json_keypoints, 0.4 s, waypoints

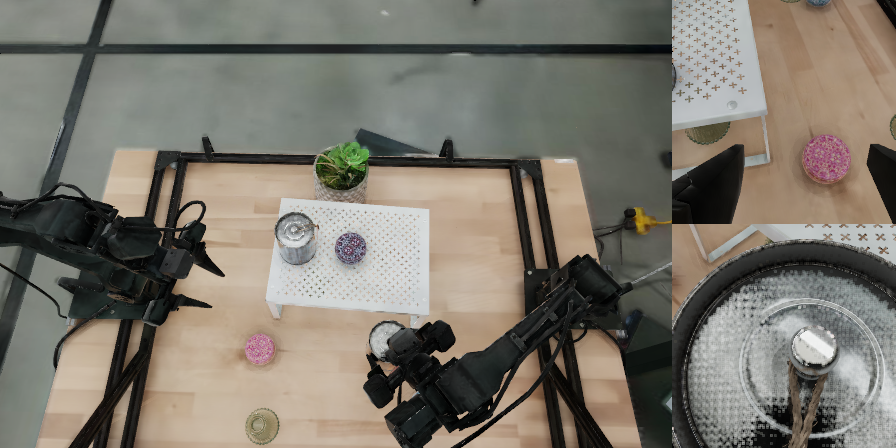R -137 -75 174, 54 46 -70, 64 -77 0, 75. L -57 246 243, -19 -73 -66, -97 25 0, 56. Camera -305 20 1041, 43 1 -90, 2 -100 0
{"right": {"points": [-202.6, -129.8, 258.6, -168.1, -38.5, 174.1, -106.9, -111.2, 174.0]}, "left": {"points": [-34.3, 333.2, 322.0, -94.0, 255.4, 243.2, -20.8, 236.2, 243.0]}}

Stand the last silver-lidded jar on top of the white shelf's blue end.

{"right": {"points": [-125.4, -148.8, 319.2, -84.3, -65.0, 235.7, -37.4, -119.6, 235.0]}, "left": {"points": [-34.1, 332.7, 322.9, -93.7, 255.3, 243.5, -20.7, 236.0, 243.5]}}
